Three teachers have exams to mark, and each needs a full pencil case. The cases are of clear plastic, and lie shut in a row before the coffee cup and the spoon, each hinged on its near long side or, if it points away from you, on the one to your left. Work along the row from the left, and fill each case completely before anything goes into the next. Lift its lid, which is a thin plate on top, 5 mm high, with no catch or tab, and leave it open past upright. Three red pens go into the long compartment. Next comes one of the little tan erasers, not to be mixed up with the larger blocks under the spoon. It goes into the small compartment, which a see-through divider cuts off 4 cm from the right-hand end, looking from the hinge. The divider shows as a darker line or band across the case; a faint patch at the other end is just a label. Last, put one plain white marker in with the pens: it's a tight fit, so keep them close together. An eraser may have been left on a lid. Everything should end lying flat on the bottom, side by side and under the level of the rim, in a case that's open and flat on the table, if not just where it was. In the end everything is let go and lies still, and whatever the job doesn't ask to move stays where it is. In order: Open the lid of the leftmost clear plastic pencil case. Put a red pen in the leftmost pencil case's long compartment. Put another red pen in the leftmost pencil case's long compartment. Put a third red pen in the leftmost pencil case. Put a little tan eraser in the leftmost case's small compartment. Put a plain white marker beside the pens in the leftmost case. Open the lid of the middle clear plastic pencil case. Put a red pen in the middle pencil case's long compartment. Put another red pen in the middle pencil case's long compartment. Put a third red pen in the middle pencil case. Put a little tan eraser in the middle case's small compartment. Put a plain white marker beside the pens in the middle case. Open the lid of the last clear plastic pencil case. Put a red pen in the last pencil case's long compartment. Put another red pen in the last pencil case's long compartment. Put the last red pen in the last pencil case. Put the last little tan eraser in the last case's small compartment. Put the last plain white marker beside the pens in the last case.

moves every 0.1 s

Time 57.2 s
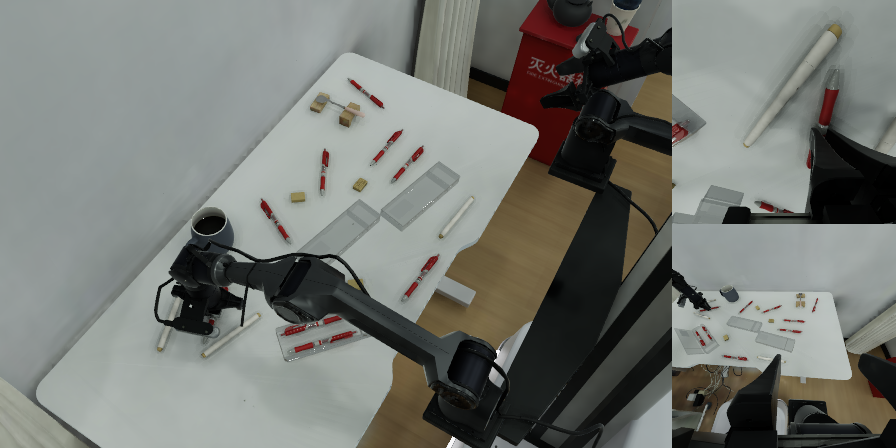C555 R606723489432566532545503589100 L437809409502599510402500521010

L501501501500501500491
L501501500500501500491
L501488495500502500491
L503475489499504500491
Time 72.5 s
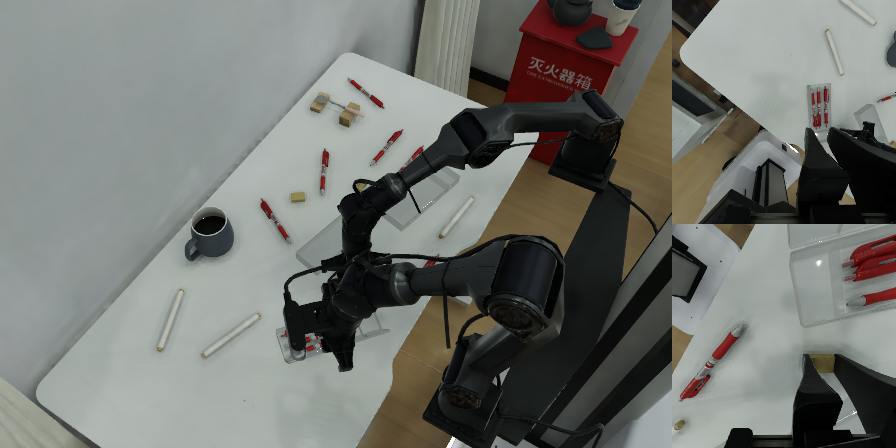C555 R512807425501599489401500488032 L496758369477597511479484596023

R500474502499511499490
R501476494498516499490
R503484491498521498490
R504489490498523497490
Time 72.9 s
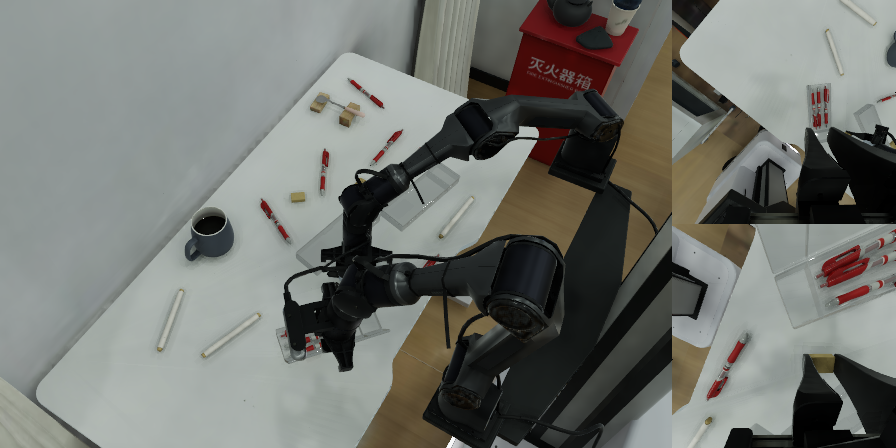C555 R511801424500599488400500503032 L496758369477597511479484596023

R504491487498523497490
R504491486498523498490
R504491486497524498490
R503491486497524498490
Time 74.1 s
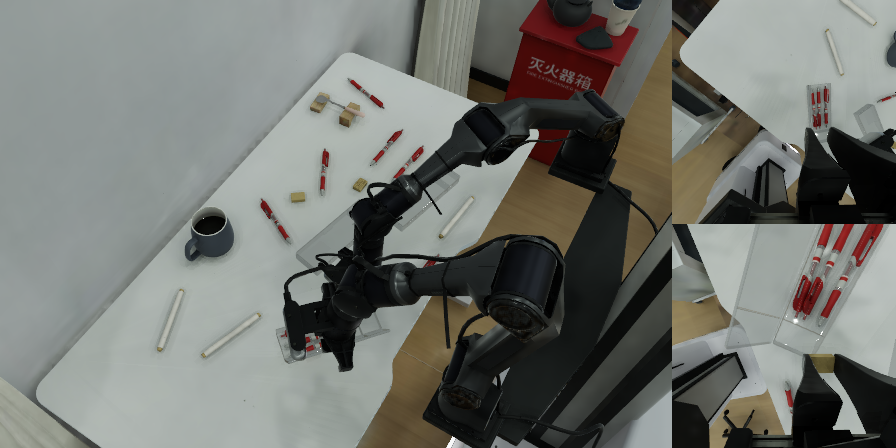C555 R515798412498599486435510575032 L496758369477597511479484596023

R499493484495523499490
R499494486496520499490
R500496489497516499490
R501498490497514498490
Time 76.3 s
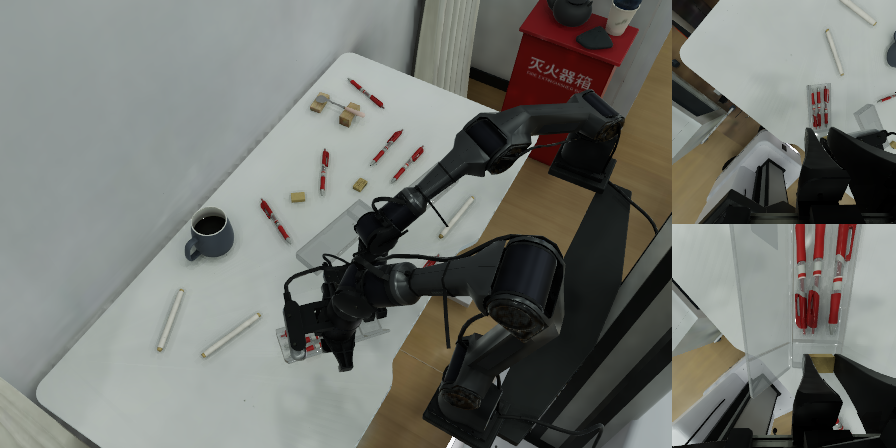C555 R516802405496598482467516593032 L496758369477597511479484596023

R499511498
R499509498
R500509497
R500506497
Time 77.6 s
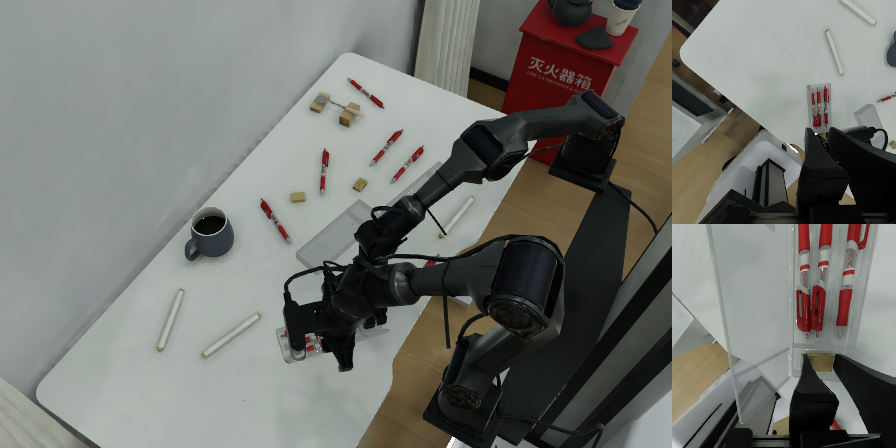C555 R516806405495598482467516593038 L496758369477597511479484596023

hold
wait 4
R500496503
R501491505501501499500
R501483507
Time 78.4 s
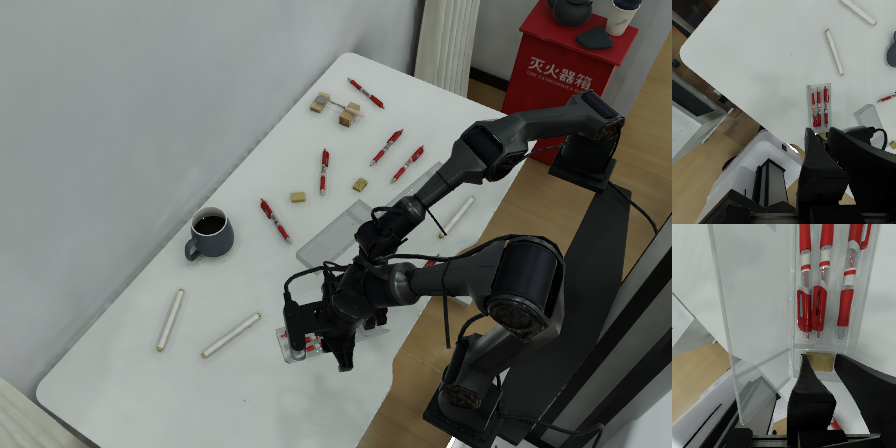C555 R516806404495598482467516593038 L496758369477597511479484596023

R501474508
R503468514
R507467520502500501500
R513472529503501501500
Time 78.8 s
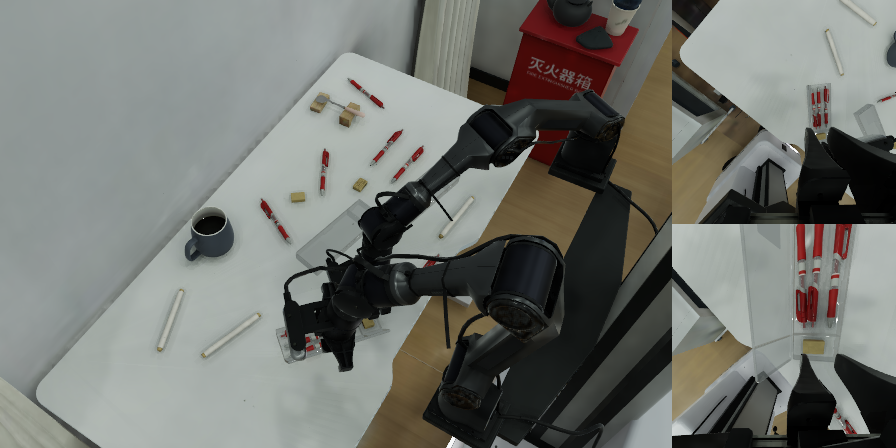C555 R517798406496598482467516593038 L496758369477597511479484596023

R515477535504501501500
R515481539504501502500 L491502506500498499500
R515482541504501502500 L481504513499495497500
R516483542504500503500 L474511518500493495508
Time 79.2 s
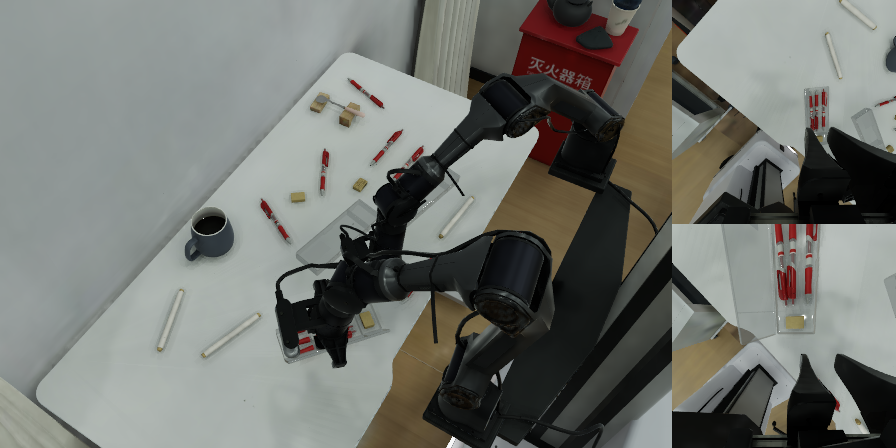C555 R525790417495599485469513594038 L492759371479597510475485596025

R516484542504500503500 L472516520500492495508
R517485541504500503500 L472521519500492495500
R517485541504500503500 L471522520500492496500
R518485541504500502500 L470522521500492496500
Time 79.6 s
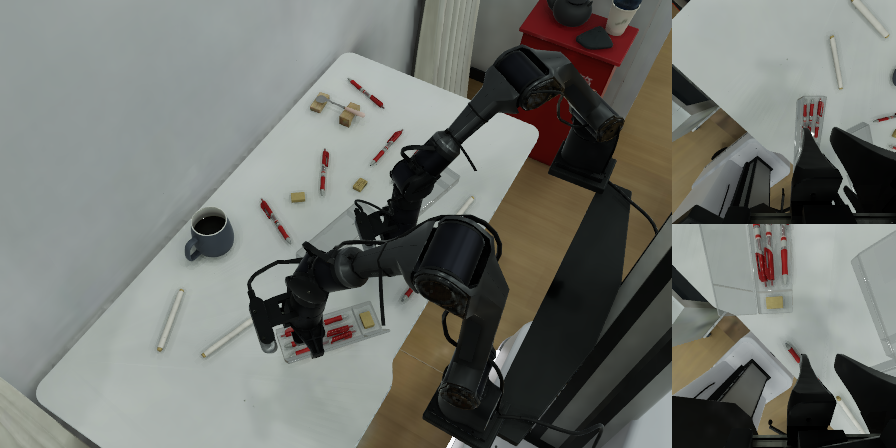C555 R531786429493599489470509595038 L483766377485599508464487593031

R518485541504500502500 L471521521500492496500
R519486542504500502500 L471522521499492496500
R519486542505500502500 L473523520499492496500
R519486541505500502500 L475524519499493496500
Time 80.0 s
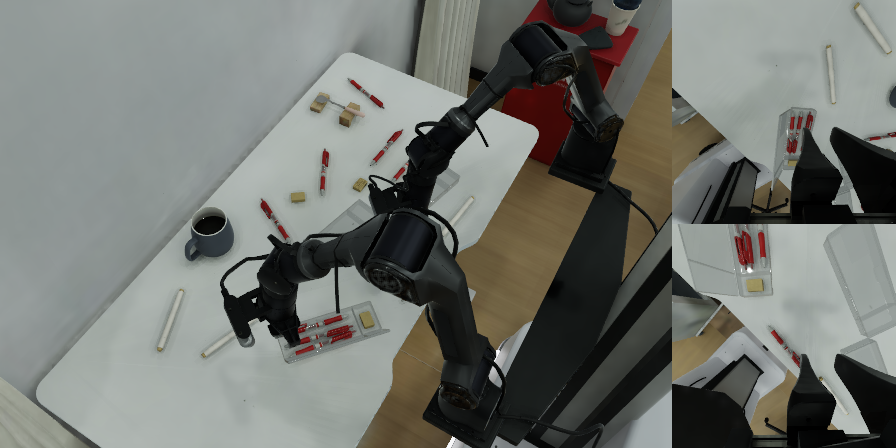C555 R536782439492599492471505596038 L473772383487599507456488589031

R520486541505500502500 L477525518499493495500
R520486541504500502500 L477526518499493495500
R521486541504500502500 L477526518499493495500
R521487541504500502500 L478526518499493496500
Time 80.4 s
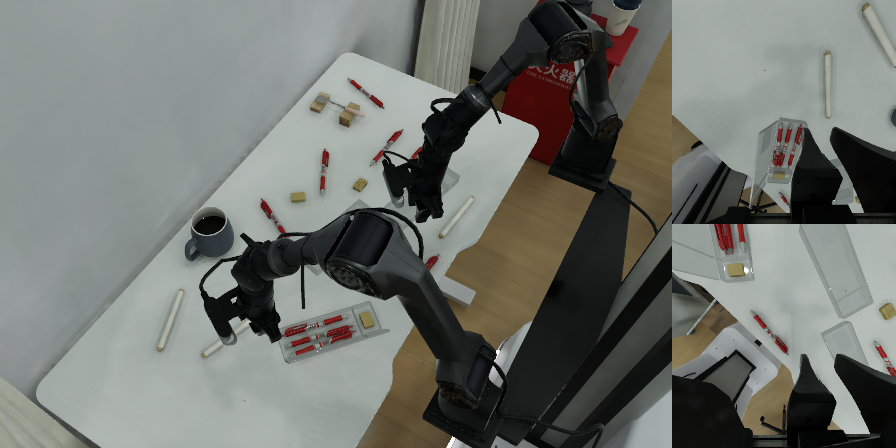C555 R544776453490599496473501596038 L463782389492600504448492585031

R522487541504500502500 L478526518499492496500
R522488541505500502500 L479526519499492495500
R522489541505500502500 L479526518498493495500
R523491541505500502500 L481525516498493495500
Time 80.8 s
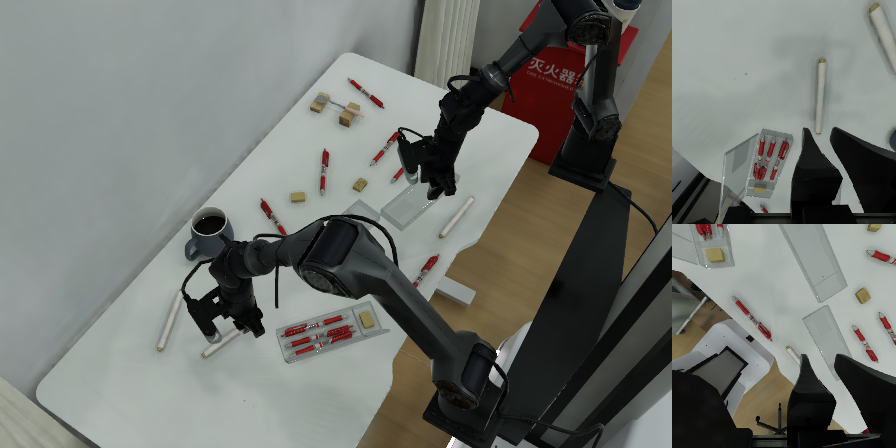C555 R549772463488599500474497596038 L455790394495600503441495581031

R523492541504499501500 L483525514499494496500
R523492541504499501500 L485524511499494496500
R524492541504499501500 L486523509499495497500
R524492540505500501500 L493515506499496497500
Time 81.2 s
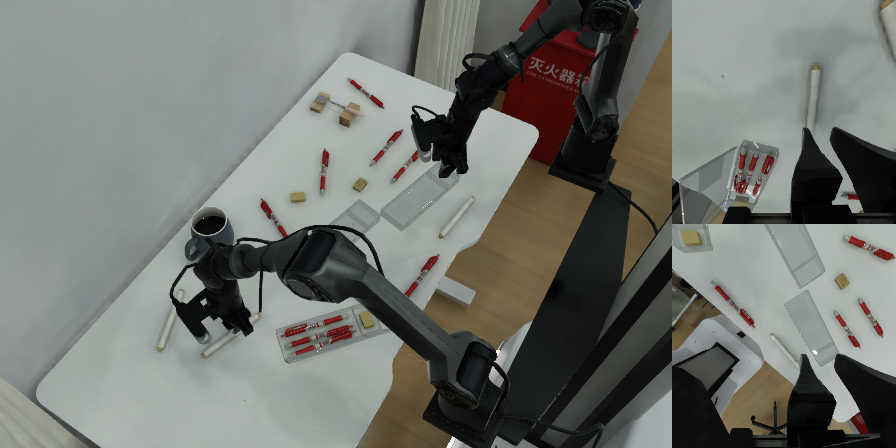C555 R556769476486599503475494597038 L448798398498600501436498577031

R524492540505500501500 L499508502499498498500
R524492540505500501500 L501502501
R525493540505499501500
R526493539504499501500
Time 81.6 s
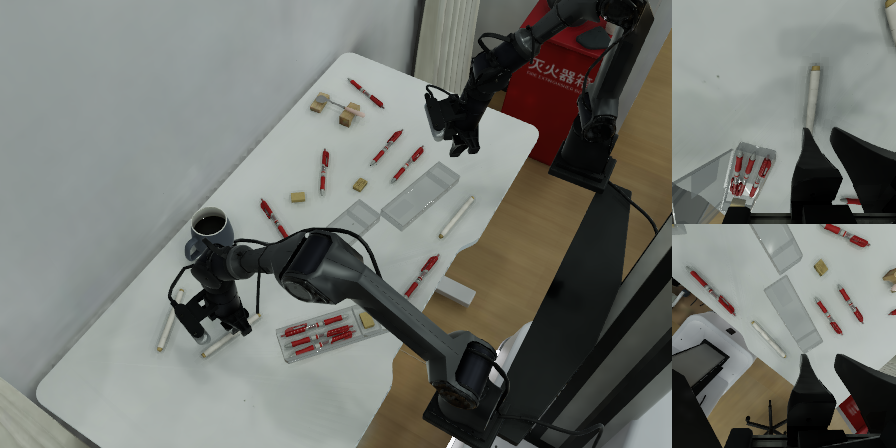C555 R564766490484598508477489597038 L447800398499600501435499576031

R526493538504499501500 L502501501
R525493538504500501500 L502501500
R525493537504500501500 L502501501
R526493534503501501500
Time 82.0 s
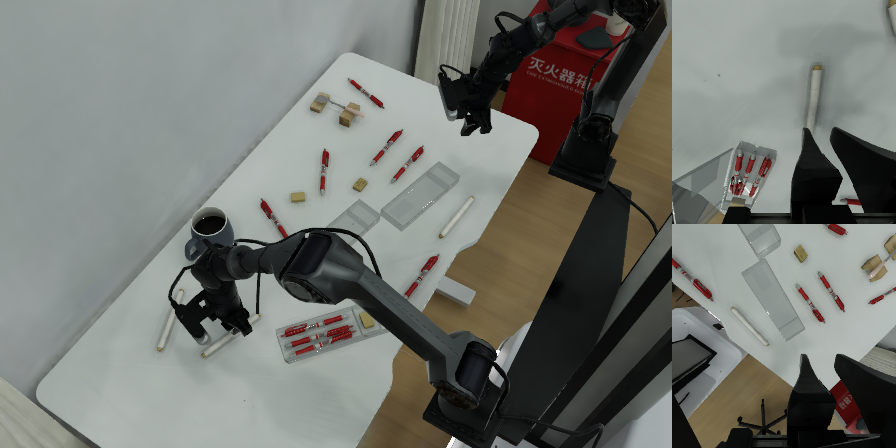C555 R570764501483598512477485596038 L448800398500600501435499576031

R526493529
R520496519
R518496514501500499500
R519496512501500499500
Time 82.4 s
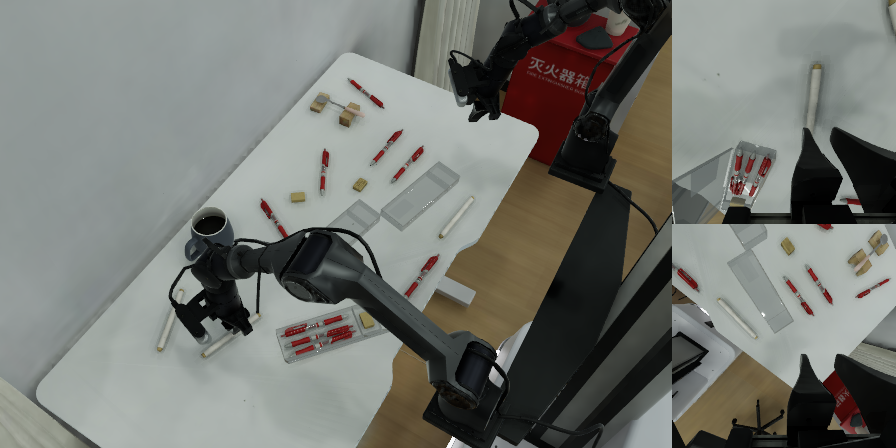C555 R575761510480597514478482596038 L448800398500600501435499576031

R520497511
R517499507
R515500505500500498500
R514499504
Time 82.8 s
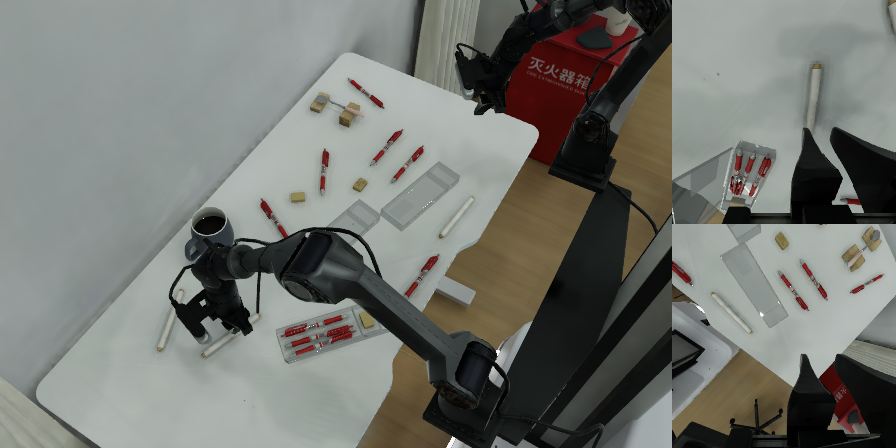C555 R578759513480597515478480595038 L448800398500600501435499576031

R514499503500501499500
R514499503
R514500503
R514500503
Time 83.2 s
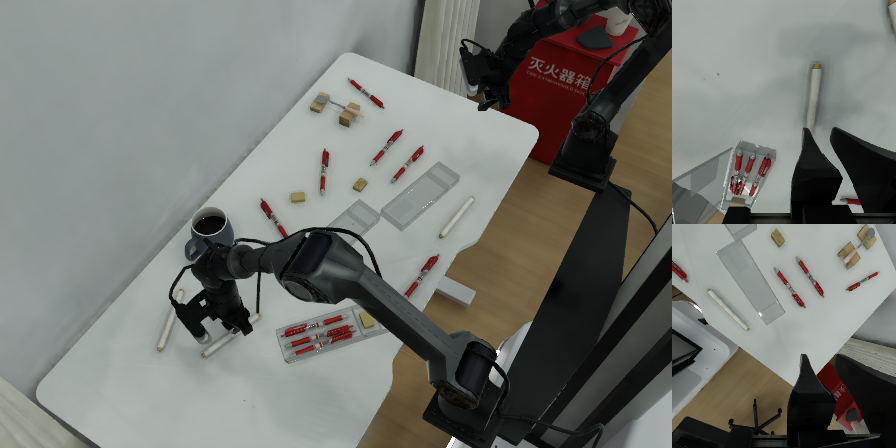C555 R580758515479597516478479595038 L448800398500600501435499576031

R512501501
R510501499
R508502498
R507502497
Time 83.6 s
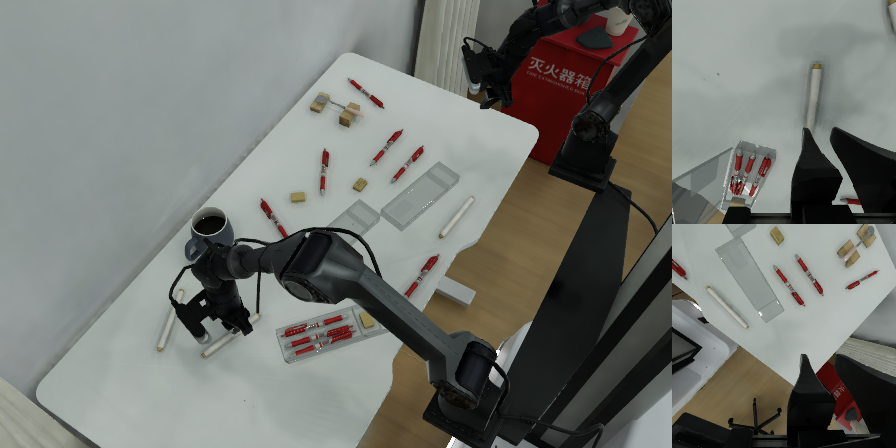C555 R581758516480597516478479595038 L448800398500600501435499576031

R507502497
R507502497
R506502498
R504502499
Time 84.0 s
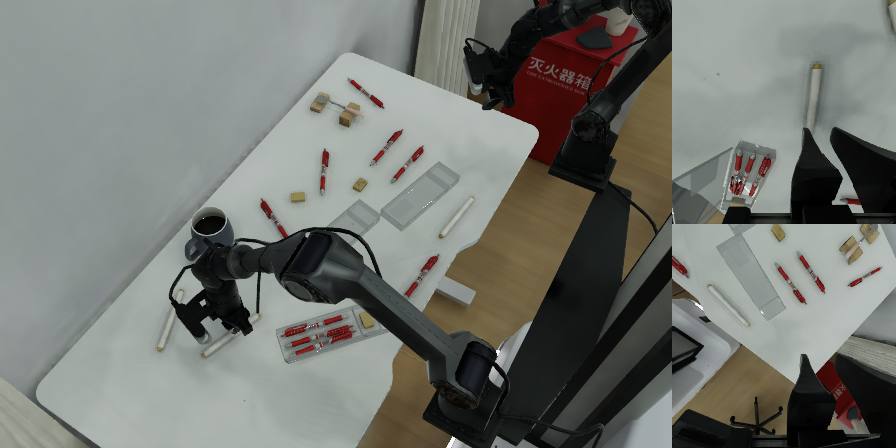C555 R583758516481597515478480596038 L448800398500600501435499576031

R502501499
hold
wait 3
L498514497
L496528495
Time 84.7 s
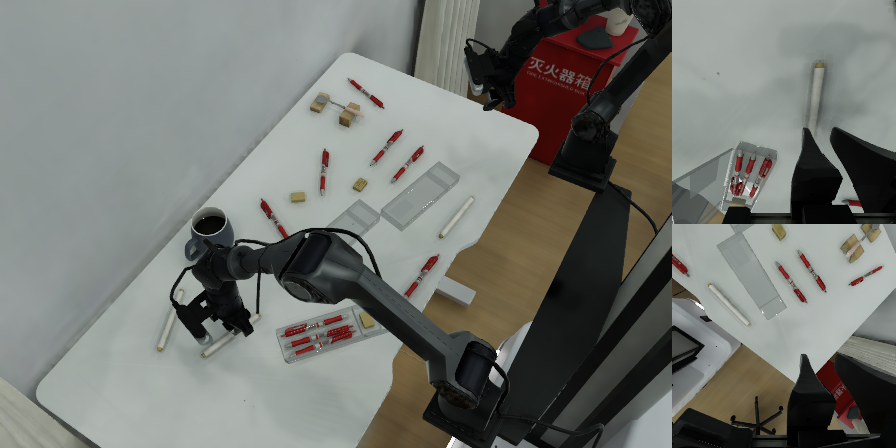C555 R583759515481597515478481596038 L449803398501600500435501576031

L495527496
L492518497
L490506499502501503500
L489500499502501504500
